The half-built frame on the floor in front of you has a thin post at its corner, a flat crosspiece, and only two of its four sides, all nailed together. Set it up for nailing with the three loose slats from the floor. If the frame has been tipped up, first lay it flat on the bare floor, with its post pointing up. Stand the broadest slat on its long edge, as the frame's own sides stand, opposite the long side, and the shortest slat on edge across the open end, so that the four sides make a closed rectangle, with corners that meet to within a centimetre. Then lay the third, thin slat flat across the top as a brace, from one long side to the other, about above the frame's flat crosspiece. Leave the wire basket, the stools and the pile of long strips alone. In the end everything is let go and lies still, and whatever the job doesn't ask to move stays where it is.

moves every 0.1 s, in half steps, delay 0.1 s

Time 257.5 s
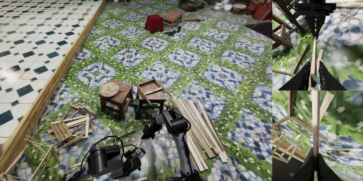C548 R515761351439576477572541445006 L507745327533551580571542444045

R502504496 L500502498498500500513
R503504492 L500502498498500500507
R502504494
R500502496
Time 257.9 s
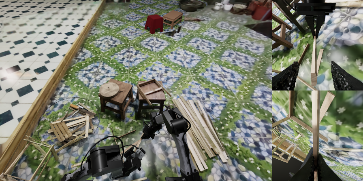C548 R515761351439576476573541445006 L507745327533551580571542444057

hold
hold
hold
R502502500 L499492490
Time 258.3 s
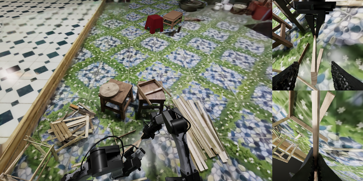C548 R515761351439576476573541445006 L506745327532552579572542444057

L493486479
R504504504502500498495 L483476465500500504500
R503506508502496498495 L479466452499500508500
R505508510508488495495 L475472460499498520500
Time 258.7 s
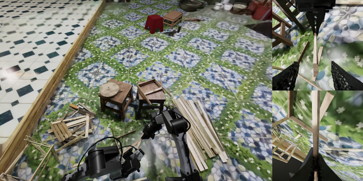C548 R516761351440576476573540445006 L505744324532553578571541443057

R505508514513480491495 L464486475496496532500
R509508517519470485495 L444512492493494544500
R512510521521464482495 L434526497490494551500
R516516521524460480495 L422532502486496553500
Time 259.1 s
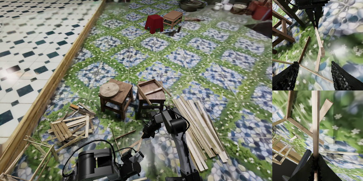C548 R517763354447581476581540456006 L499743319524562575563549440057

R521522520524458478495 L417532504484498551500
R519518511515468481495 L435522507487498537500
R519520513515470483495 L431528505486502533500
R519520517515470483495 L424534500482504533500
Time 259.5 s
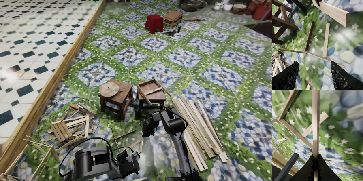C548 R519766357457587476589537473006 L490746319511569572556555438057

R517518519515470485495 L420534500482504533500
R516520521517470483495 L416538498480506533500
R516520523517470483495 L418538496478508528500
R516522525517470483495 L414540496476510528500
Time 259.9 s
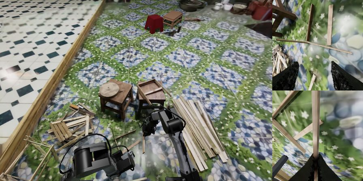C548 R521769360466591477594532488006 L478751320501576565549556434057

R516522527517470483495 L414542498476510524500
R518522525517470483495 L420542498474510520500
R516522525517468483495 L424544498477512516500
R514522525517468483495 L426548497475512514500
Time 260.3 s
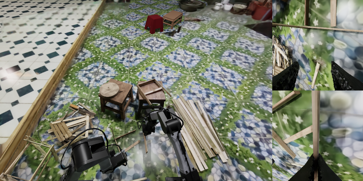C548 R524773363475595481597526503006 L463756320491583555543553427057

R512522525519468481495 L426554495475514514500
R512520525519468481495 L424556492473516512500
R510520525519470483495 L426556495473516510500
R506520531523470484495 L428554495473516506500
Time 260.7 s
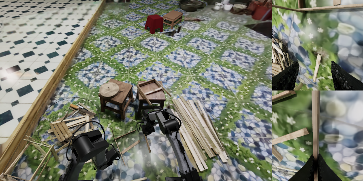C548 R526777364486598484596517521006 L448764320485589543540545420057

R504520532523470484495 L434554495474518504500
R498520534525470486495 L434554495472520502500
R494520534525472488495 L434554493472522500500
R492520533527474490495 L436554491470522498500
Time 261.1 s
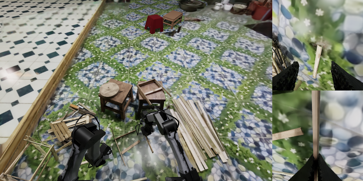C548 R527780364494599487594510533006 L436770320483593533540537416057

R486522531525480492495 L438558491468522494500
R484524523521486493495 L448558494469524492500
R487528515514490495495 L458554497473524490500
R491524513512494495495 L475542490477524490500
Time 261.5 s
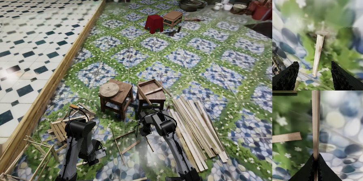C548 R525783366499600493590504543006 L423778322486597520540524412057

R489520515512496497495 L484540479475522488500
R486514521514498499495 L486540471473520488500
R482512523514498501495 L487540465471516488500
R482512523512500501495 L489538459471516488500
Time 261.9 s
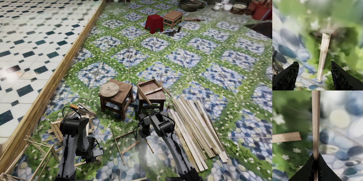C548 R524786364500600493589503545006 L419781325490598516537519409057

R484512521512500501495 L495534458471514488500
R484510523512502501495 L497532456473514488500
R484504527512502501495 L501526456477512490500
R482504527514502501495 L503528454475512490500
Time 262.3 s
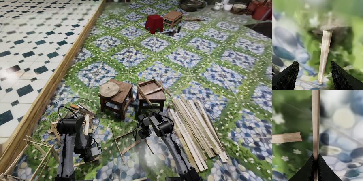C548 R524788363501600493589503546006 L416784325493599511536513407057

R482506527514502501495 L503530454475510488500
R482508525512502501495 L501530458475508488500
R486506525512504501495 L503524458479508488500
R488504525512504501495 L509520455481508491500
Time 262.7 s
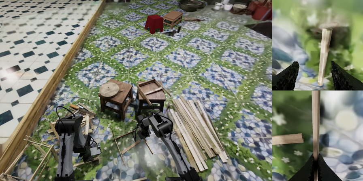C548 R523789363501600493588503547006 L415785325496600508535509407057

R490498527512504501495 L511518455481508491500
R488498527512504501495 L511518457482508493500
R490498527512504501495 L511518457482508493500
R488498527512504501495 L509514465486506493500
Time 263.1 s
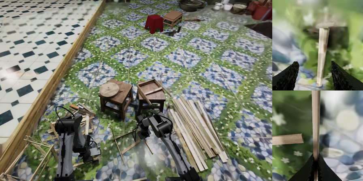C548 R523789363501600493588502547006 L416786323497600505533505406057

R490498525512504501495 L506506478490504495500
R493500518508504501495 L503502492
R495500510
R500500504
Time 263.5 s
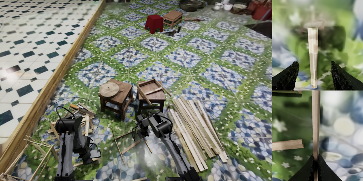C548 R521789366500600498589500545006 L416787319500600500531500405057

hold
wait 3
R498506496
R494510496
R490514493502500500495
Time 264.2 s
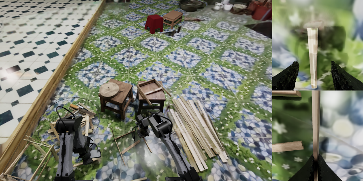C548 R521789366500600499589500545006 L417788319500600499531499405057

R486516493
R486514495
R488516495502502498495
R492516495
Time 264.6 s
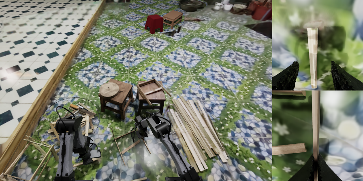C548 R519792365501600499589500545006 L417788319500600499531499405057

R492514497
R492508501
R492506503
R494506506
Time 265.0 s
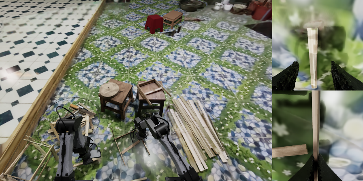C548 R518794364502600499590499544006 L417788319500600499531499405057

R496508504
R496506502
R496506502
R496502502
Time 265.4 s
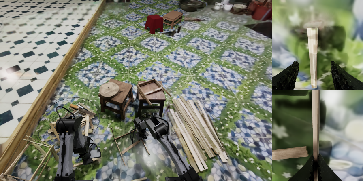C548 R518795364502600499590499544006 L417788319500600499531499405057

R496500504
R498500504
R498500504
hold
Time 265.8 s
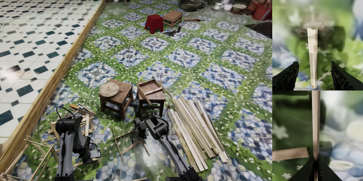C548 R518795364501600500590499544006 L417788319500600499531499405057

hold
hold
hold
R500500500500500500533 L498510502
R500500500500500500533 L496520504
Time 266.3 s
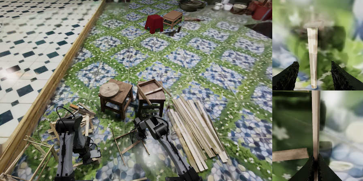C548 R518795364501600500590499544015 L417788319500600499531499405057

R500500500500500500523 L494538506
L491548513504500504500
R496484504 L491546519506502504500
R493472510 L492536523508502505500
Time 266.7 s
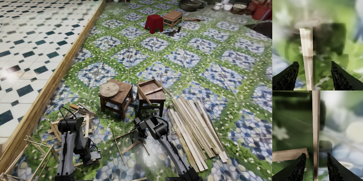C548 R518795364501600500590499544038 L416795317500600495532495405057

R493466510 L492522525510502503500
R495458510 L492512523510502503500
R498454504 L492508522510502503500
R498448506 L495506520508502503500
